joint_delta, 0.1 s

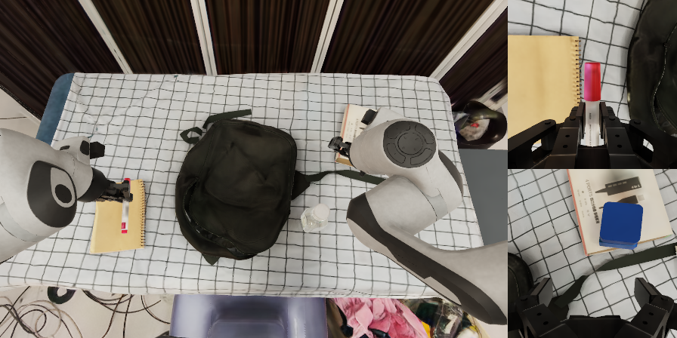R joints 126 -17 -127 -132 -47 158 17, 593 -240 168, 35 -7 -93, -41 -91 -8, 85. L joints 16 -1 -2 -144 -19 143 -25, 452 336 148, 6 -19 -98, 17 -96 20, 14. Camera 283 -15 835, 36 4 -93, 7 -100 -1

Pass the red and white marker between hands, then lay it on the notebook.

R586467393552362478630501 L517531520487662570392486
